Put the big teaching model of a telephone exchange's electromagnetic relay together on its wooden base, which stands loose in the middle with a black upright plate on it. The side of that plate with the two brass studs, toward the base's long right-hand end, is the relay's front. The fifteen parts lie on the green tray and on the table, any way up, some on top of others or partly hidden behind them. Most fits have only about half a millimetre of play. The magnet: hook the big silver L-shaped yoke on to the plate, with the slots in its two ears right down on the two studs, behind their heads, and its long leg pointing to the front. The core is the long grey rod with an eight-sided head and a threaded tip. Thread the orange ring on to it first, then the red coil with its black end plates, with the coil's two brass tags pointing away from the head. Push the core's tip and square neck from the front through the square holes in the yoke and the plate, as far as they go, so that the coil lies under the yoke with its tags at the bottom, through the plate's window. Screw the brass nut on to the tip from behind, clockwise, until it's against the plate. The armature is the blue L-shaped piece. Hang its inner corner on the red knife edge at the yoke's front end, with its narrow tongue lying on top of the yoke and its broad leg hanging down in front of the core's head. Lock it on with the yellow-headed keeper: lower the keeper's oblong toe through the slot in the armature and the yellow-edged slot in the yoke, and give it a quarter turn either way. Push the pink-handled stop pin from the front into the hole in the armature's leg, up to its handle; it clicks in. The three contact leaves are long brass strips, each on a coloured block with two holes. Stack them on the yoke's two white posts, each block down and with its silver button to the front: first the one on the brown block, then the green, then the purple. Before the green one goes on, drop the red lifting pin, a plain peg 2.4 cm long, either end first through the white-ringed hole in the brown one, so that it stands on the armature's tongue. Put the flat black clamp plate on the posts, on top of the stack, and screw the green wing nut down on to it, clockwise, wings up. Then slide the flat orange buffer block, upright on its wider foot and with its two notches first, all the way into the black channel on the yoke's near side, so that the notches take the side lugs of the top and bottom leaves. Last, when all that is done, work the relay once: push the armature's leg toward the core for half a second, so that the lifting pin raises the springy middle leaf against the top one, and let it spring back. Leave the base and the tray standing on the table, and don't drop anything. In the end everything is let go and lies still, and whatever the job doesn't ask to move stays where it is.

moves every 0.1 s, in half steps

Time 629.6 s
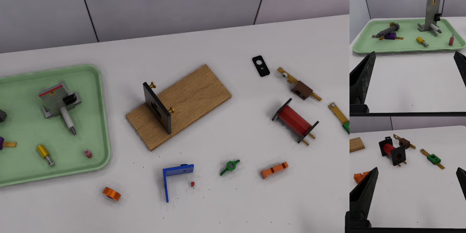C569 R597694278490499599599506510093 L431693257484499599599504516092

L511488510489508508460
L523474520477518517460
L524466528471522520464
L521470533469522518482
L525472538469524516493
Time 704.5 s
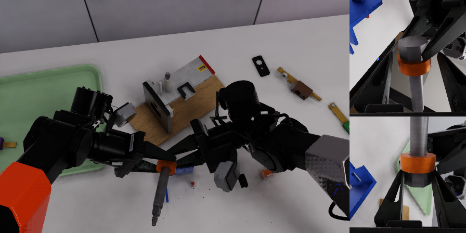C569 R500693303407518468470414541030 L502691297590542485544412516051

L459480506
L445476516
L445478516
L480496501511502506516
L514510488525506510516
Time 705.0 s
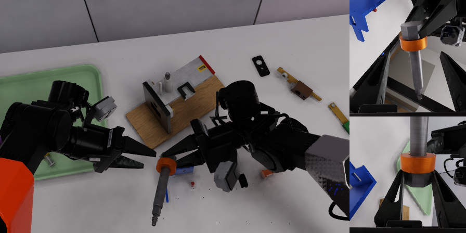C569 R500693303407518468470414541030 L494687299588545487546412511062

L532514472533512511509
L535508469537514510500
R521492519500506500490 L528506474531512509500
R543482537500514500490 L523504479523510505500
R556472547502518502490 L520506485521508505500
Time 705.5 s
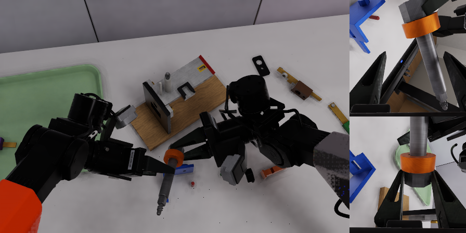C569 R505692308405518474471415544030 L501690294584554493553417483067

R542474530504512503490 L514506490516504504500
R543472535504512503490 L513512484513506506500
R553464550504518503490 L515518480515508510500
R564458562503522505490 L518524474515510510500
R544460545505516505490 L513520478507506507500
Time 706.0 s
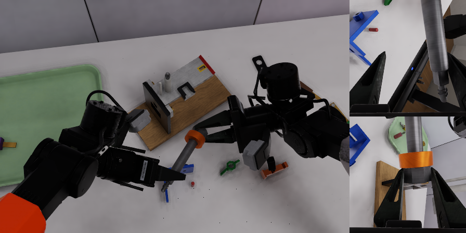C569 R517689317403519487477415547031 L505691292581558498554423467068

R539462534503514505490 L514518488511506508500
R543466535502514502490 L519516497517506507500
R556462545504516503490 L523518495519508507500
R536470530504510503490 L515512494514506504500
R534474527502510502490 L518510501514506504500
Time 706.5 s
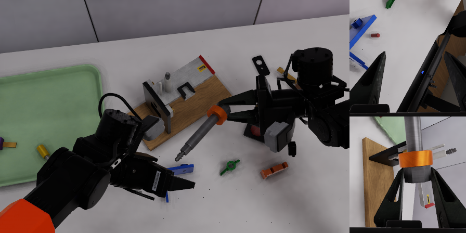C569 R527683326402519499483414549030 L509695291578563502557431455068

R543476535502514502490 L521514505518506505500
R556470547502518502490 L528516504521508505500
R536476530502512502490 L518516501514506504500
R534478529502510502490 L519514505512506504500
R545478537500512500490 L522516513518506505500
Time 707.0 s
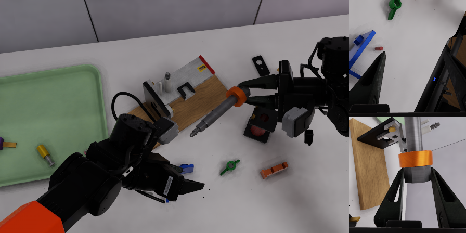C569 R538678335402518510490414551030 L514697293576565509556441442068

R557474549500518500490 L530518513522508503500
R535482534500512502490 L521512507514506502500
R534484531500510500490 L521512511514506502500
R543482539500514500490 L525514522520506503500
R555476551502518500490 L533516525522508503500
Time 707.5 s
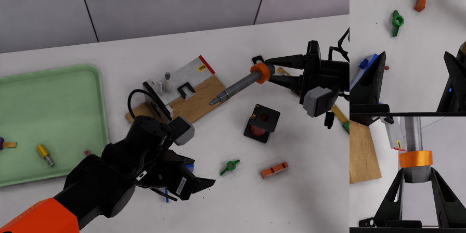C569 R550673344404518523496414551030 L520700296575564516554454430068

R537486536500512500490 L524514518514506502500
R535486536500512500490 L527514524514504500500
R544484541500516500490 L531516535518506501500
R555478549500518500490 L537518540520508501500
R537486534500512502490 L524518528512506500500
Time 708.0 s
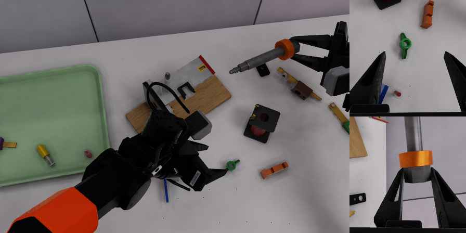C569 R561668353408518536503414551030 L527702303576561521550465421068

R514496516 L529520535516506500500
R499504506 L539520548526508500500
R498504502 L538520542522508501500
R498504502 L536528542518508503500
L538524544520508501500
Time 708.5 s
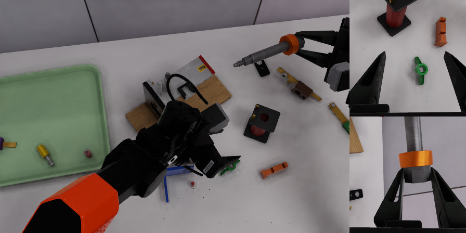C569 R562668355409518537504414550030 L535705313578556527544482412068

L536524544520506501500
L523522524510504501500
L519518519508504501500
L519512523510504499500
L519510523512504500500
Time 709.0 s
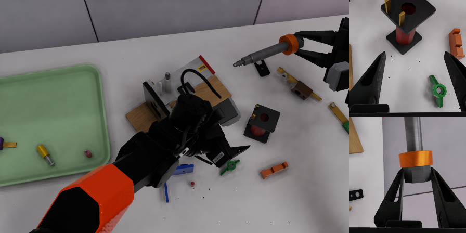C569 R562668355409518537504414551030 L540707320579553531540492409068

L515514518508504501500
L512512514506502501500
L512508514506502499500
L510508512506502499500
L510508512506502501500
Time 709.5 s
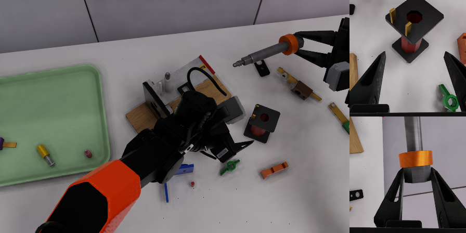C569 R562668355409518537504414551030 L543708323580551532539498408068

L510508512506502501500
L507506507
L504508503
L502504502
hold
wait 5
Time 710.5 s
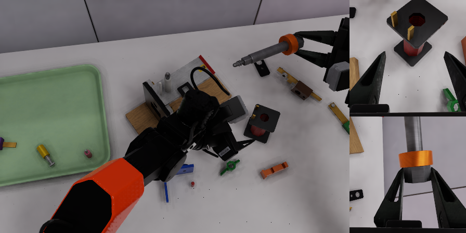C569 R562668355409518537504414551030 L544709324580550533538499407068

hold
L518512505500500500487
L531522509498500498487
L535532507496500497493
L529534506
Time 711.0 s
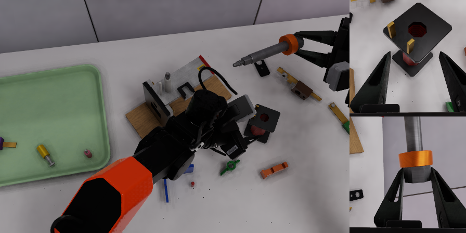C569 R562668355409518537504414551030 L549712326581549533538499408056

L523526505
L519520505
L514516504
L512514504
L512512504
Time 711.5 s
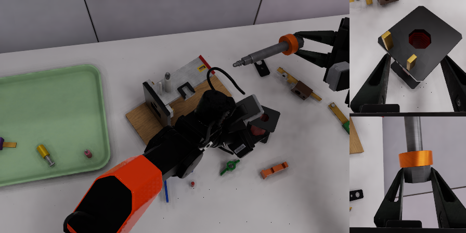C569 R562668355409518537504414551030 L553715328581548533538499408056

L512512504
L512514502
L508512501
L504508499
L500504498
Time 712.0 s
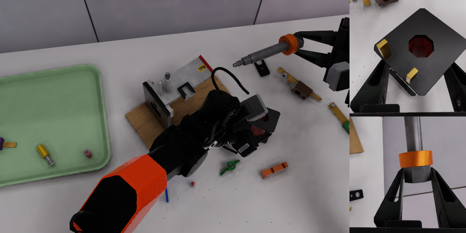C569 R562668355409518537504414551030 L555717328581549533538499408056

L500502498498500500460
L498502498498500500460
L498502500498500502460
L498500500500500502470
L500502500500500500470
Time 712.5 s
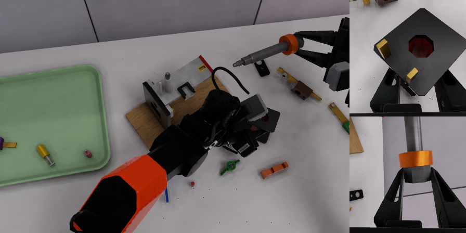C569 R562668355409518537504414551030 L555717328581549533538499408032

L500502500500500500470
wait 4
L500466500
L498432500
L475420492502488498490
L451414487506476499490
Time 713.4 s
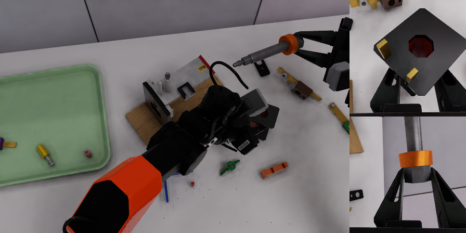C569 R562668355409518537504414551030 L552710328577552537544498410032

L433434474504472501490
L431442472504472501490
L443456475504478501490
L445458478504478501490
L437462476502472500490
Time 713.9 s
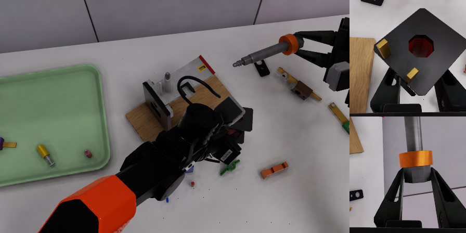C569 R562668355409518537504414551030 L536703323564554554564501423032

L447464478502478500490
L447460478504478501490
L437464476504472503490
L445468476502478500490
L447466476502478500490
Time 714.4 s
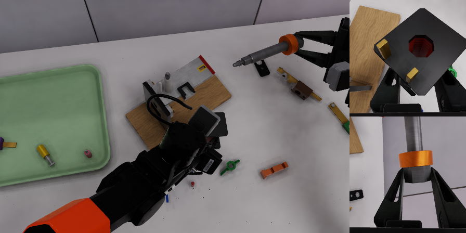C569 R562668355409518537504414551030 L522698318549556567579504439032

L437468476502474502490
L445472478502478502490
L443472475504476501490
L437476473502472500490
L447480474502478500490
